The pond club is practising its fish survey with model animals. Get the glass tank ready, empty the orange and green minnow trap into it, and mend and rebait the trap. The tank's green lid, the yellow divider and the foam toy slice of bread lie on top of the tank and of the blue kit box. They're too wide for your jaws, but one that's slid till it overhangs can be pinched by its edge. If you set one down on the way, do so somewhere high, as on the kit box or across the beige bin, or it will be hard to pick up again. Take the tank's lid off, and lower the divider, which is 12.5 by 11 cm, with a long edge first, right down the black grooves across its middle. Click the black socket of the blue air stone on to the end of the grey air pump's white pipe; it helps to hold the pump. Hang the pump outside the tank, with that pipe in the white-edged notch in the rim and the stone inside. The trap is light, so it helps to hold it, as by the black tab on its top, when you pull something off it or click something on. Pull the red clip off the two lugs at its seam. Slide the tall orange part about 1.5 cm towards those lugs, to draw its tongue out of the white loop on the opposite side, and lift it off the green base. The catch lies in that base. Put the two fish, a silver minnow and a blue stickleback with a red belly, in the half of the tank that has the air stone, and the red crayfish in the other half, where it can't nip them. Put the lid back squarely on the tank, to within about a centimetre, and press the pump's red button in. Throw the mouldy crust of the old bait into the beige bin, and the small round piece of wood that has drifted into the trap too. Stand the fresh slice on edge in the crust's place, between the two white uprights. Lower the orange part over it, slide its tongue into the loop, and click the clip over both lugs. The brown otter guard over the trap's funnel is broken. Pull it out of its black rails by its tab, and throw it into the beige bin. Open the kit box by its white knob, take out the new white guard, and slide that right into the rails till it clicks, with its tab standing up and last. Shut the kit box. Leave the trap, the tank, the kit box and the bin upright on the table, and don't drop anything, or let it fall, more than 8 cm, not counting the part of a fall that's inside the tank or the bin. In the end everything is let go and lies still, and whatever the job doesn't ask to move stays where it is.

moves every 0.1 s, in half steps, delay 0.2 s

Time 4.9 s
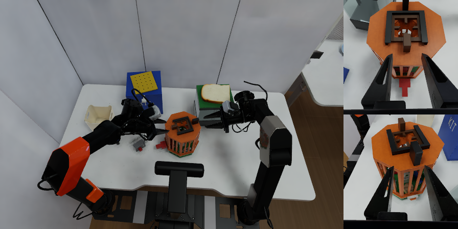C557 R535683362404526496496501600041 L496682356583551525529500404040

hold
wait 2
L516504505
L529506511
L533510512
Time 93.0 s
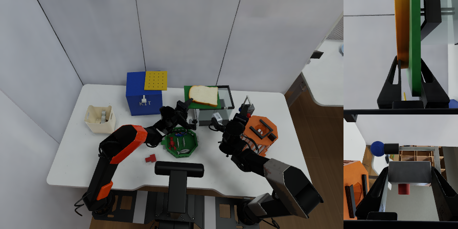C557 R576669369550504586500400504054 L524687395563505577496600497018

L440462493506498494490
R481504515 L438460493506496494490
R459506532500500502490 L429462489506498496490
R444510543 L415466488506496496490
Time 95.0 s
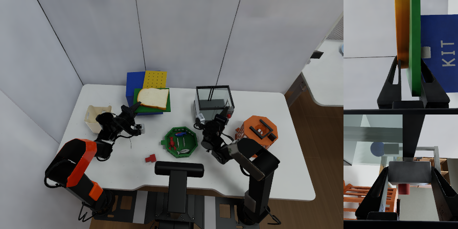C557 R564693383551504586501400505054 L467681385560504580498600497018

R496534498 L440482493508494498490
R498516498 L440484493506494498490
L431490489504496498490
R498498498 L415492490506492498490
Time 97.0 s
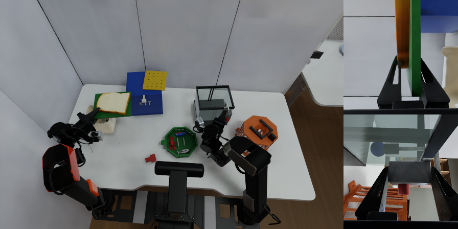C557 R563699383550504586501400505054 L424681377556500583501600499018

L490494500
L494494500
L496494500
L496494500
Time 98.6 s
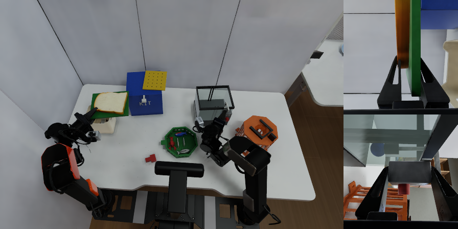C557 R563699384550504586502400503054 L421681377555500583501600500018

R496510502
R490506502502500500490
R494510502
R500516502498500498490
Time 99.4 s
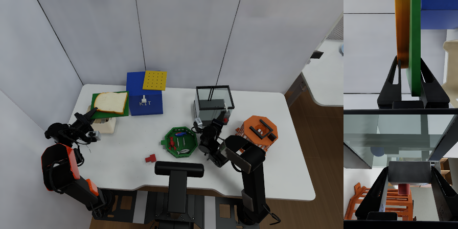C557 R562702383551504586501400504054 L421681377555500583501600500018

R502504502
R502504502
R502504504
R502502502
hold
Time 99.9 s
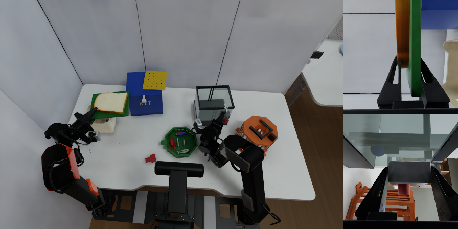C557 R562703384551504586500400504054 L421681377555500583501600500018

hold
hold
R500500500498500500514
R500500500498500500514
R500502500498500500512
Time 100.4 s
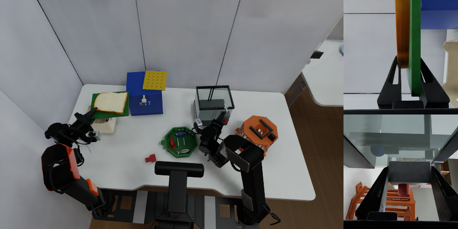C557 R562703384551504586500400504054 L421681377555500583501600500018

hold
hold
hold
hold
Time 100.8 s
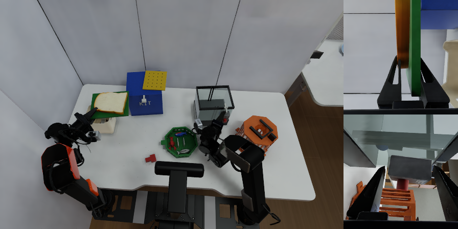C557 R562704384551505586500400506066 L421681377555500583501600500018

R483496477502498502500
R466492452502498504500
R451490438502496506500
R464494458
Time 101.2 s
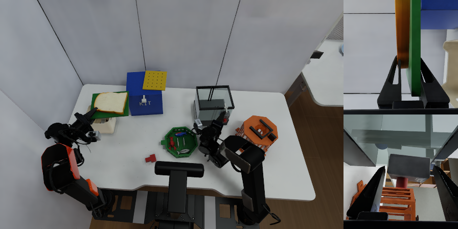C557 R561703381551505586501400505066 L421681377555500583501600500018

R457486486503486512500
R446476503507480526500
R434464507510476532500
R434460509510476534500
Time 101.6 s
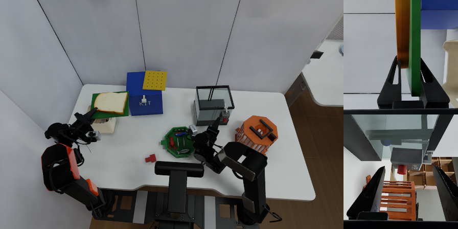C557 R553702375546507589509400503066 L421681377555500583501600500018

R434464509510478534500
R434464509510478534500
R434466509510476532500
R436466509510476532500
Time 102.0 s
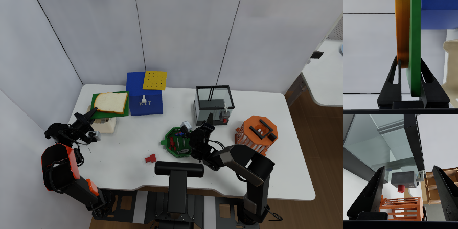C557 R541695377529509595533405499066 L421681377555500583501600500018

R434466509510478534500
R434466509510478534500
R458480504509488562500
R484494501506502592500
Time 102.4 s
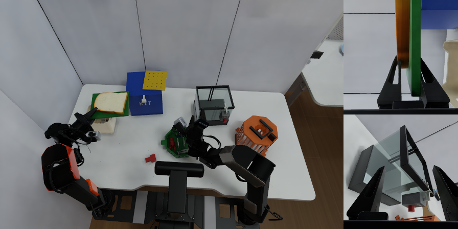C557 R527687380509507599557418501066 L421681377555500583501600500018

R494502500505506600500
R496502498507506600500
R496502498507506598500
R496504498505504598500
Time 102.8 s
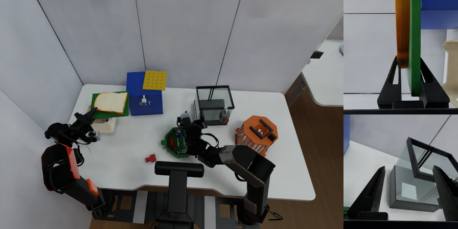C557 R525686380507506600595469495066 L421681377555500583501600500018

R496504498505504598468
R496502498505506598468
R496502498505506600480
R496502498505506598500
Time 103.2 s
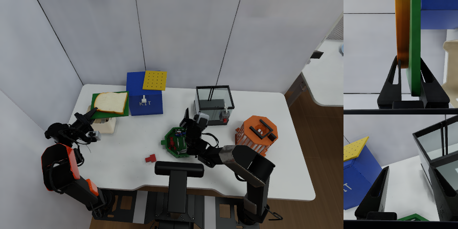C557 R525686380507506600585552491038 L421681377555500583501600500018

R479472519501494566500
R460442540498480534500
R452428550497476528500
R452426550497478530500
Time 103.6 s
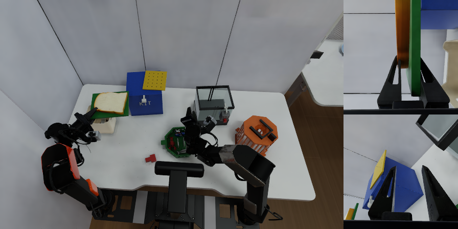C557 R521685382500509600553585492035 L421681377555500583501600500018

R450444548497476528500
R450456548497476526500
R472482533497488514500
R471496531497486516500
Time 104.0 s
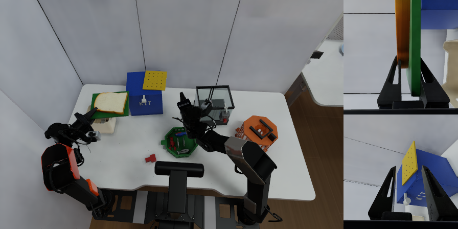C557 R511671391480508598533594499035 L421681377555500583501600500018

R458500536497478526500
R458530540497480524500
R466556536497482518500
R469564528497484514500
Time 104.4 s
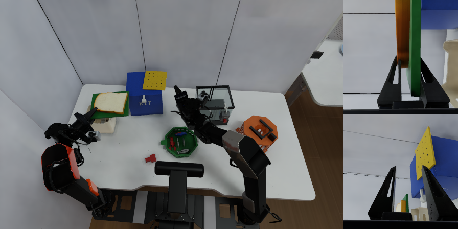C557 R503669399464505593516599501035 L421681377555500583501600500018

R477562523497488512500
R483548517498490510500
R487538513498494508500
R490532510498496506500
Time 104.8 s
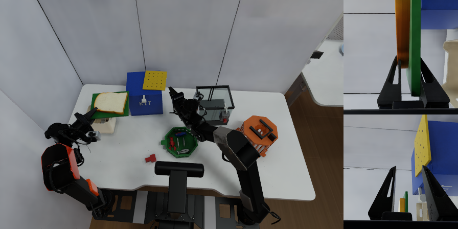C557 R497679403454502589506600501035 L421681377555500583501600500018

R490526506498494504500
R492524506
R494520506500498504500
R492518506500496504500
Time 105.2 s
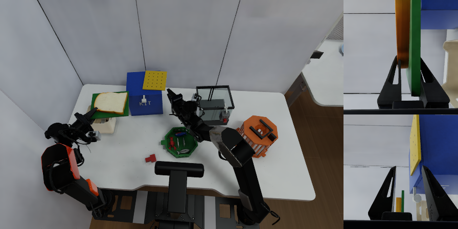C557 R496683404451501587503600500035 L421681377555500583501600500018

R494522506498496502500
R494522506498498504500
R496514504
R498510502
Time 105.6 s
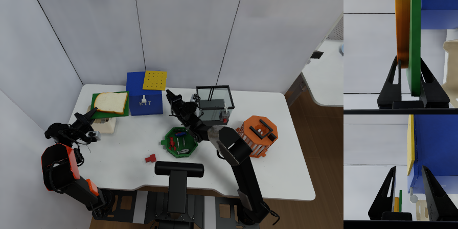C557 R494686405449499586500600500035 L421681377555500583501600500018

R498506500
hold
hold
hold
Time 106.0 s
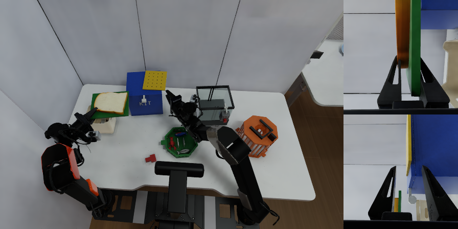C557 R494687406449499586499600500035 L421681377555500583501600500018

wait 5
R493500524500498498500
R484498547500498496500
R492498540
R496496536
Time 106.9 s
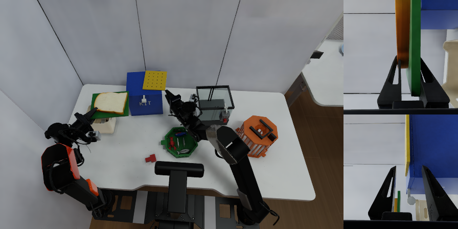C557 R493688408448500585499600500035 L421681377555500583501600500018

R494496538
R494496540
R497502526
R499500520
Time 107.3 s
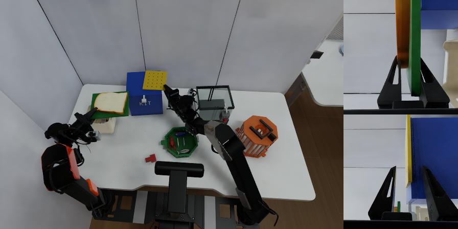C557 R491688416448500586500600499035 L421681377555500583501600500018

R499496520
R499494522
R501498520
R499500516
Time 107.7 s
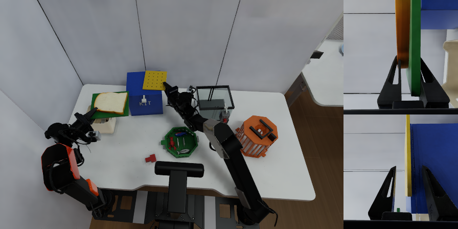C557 R490688420448500586500600499035 L421681377555500583501600500018

R501500518
R501498518
R501498514
R502498506502500498465
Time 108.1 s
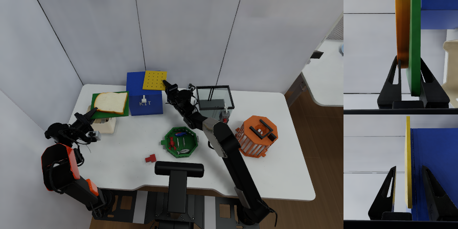C557 R490688423448500586500600499035 L421681377555500583501600500018

R502498502502500498465
R502498502500500498480
hold
hold
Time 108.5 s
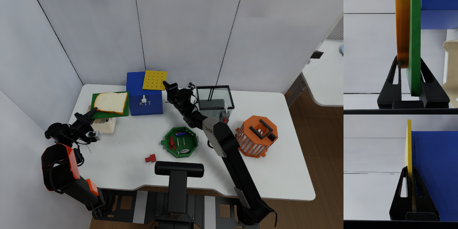C557 R490688424448500586500600500005 L421681377555500583501600500018

hold
hold
hold
hold
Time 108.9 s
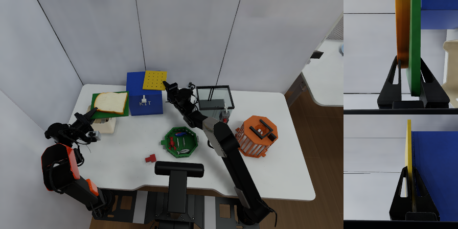C557 R490688424448500585501600500005 L421681377555500583501600500018

hold
hold
R517464487502500490496
R535426476501498480496
R554416463501498472496
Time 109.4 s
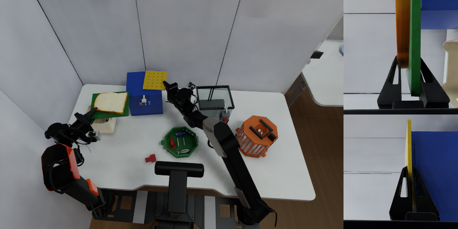C557 R491687423448502585504600500005 L421681377555500583501600500018

R562418457503498470496
R564418453502498468496
R562418455502500468496
R560428461504500468496
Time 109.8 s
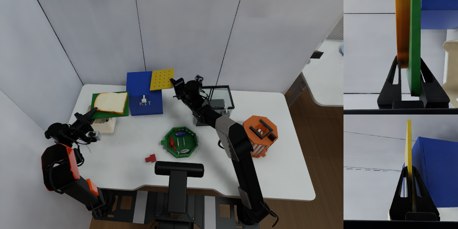C557 R502675416449517584529596498005 L421681377555500583501600500018

R558434465507500470496
R535454480503500484496
R533464484503500482496
R543468482505500472496
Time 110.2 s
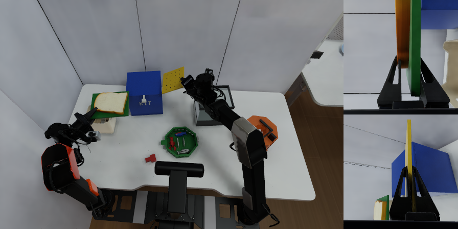C557 R512667410453527584548588498005 L421681377555500583501600500018

R553472479502500466496
R555460479506500468496
R551464482507500470496
R551476486506500468496
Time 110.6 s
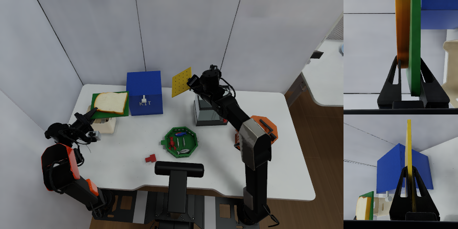C557 R522664406461539583570572499005 L421681377555500583501600500018

R550484490504500468496
R548488490504500468496
R546488492506500466496
R546490492506500466496
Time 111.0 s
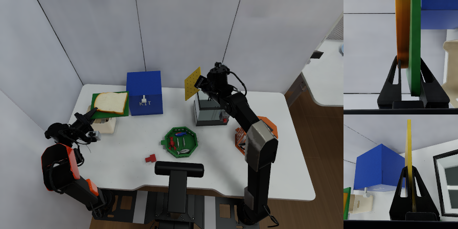C557 R531664404470546583584554500005 L421681377555500583501600500018

R546496492504500468496
R546500492502500468496
R528498495503500482496
R524498495503500484496
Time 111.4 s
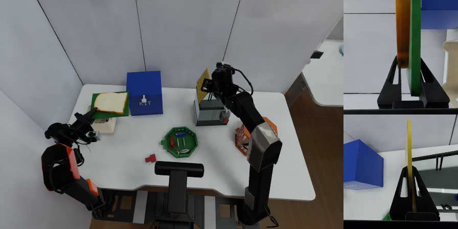C557 R542664402483551584596527502005 L421681377555500583501600500018

R526496495503500480496
R528492497505500480496
R516492497504500490496
R514490497506500494496
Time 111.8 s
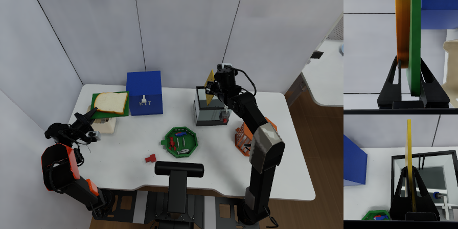C557 R547666401490554584599515503005 L421681377555500583501600500018

R514492499506500490496
R516490499506502490496
R512490499506500490496
R514488499506500490496
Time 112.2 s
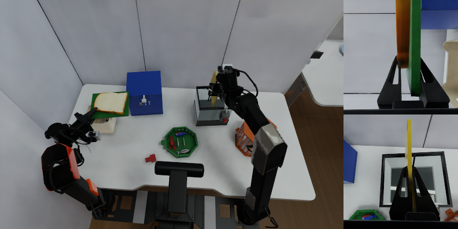C557 R550666401494554584600506503005 L421681377555500583501600500018

R514490499506500492496
R508490502
R502490500
R498488502
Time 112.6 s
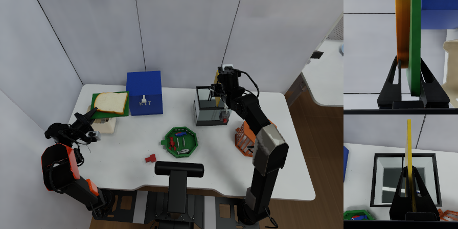C557 R553666400498553585600498503005 L421681377555500583501600500018

R498488502
R498488502
R498490500
R498492500
R498494500
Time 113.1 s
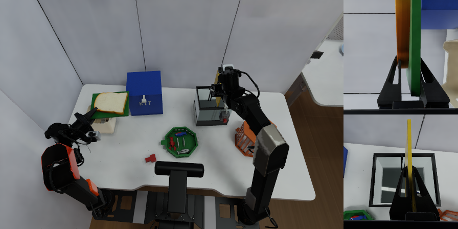C557 R553666400498553585600498503005 L421681377555500583501600500018

R498496500
hold
hold
R494502498502498502496
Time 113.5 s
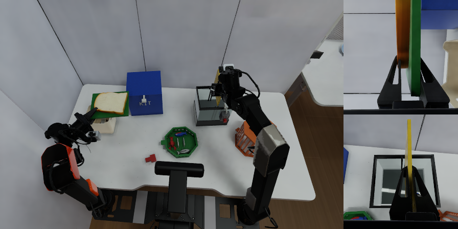C557 R553665401498552585600499503005 L421681377555500583501600500018

R488500495506494504496
R488500493506494504496
R492500494
R496502498
hold
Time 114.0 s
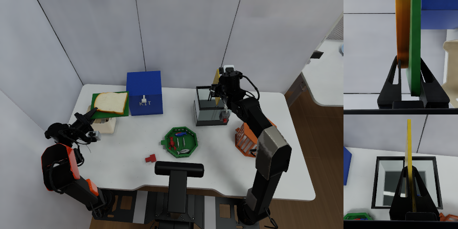C557 R552665400496549587600500505005 L421681377555500583501600500018

hold
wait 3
R502504500
R506510502502502498496
R508510502
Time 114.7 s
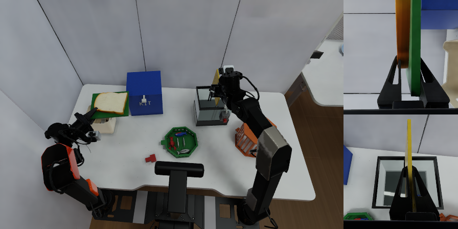C557 R552665400495548587600500505005 L421681377555500583501600500018

R506512500
R504514500
R504510500
R504506500
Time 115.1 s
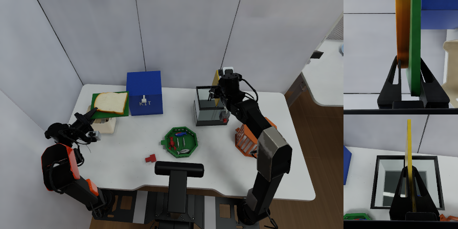C557 R552667400495548588600500505005 L421681377555500583501600500018

hold
hold
hold
hold
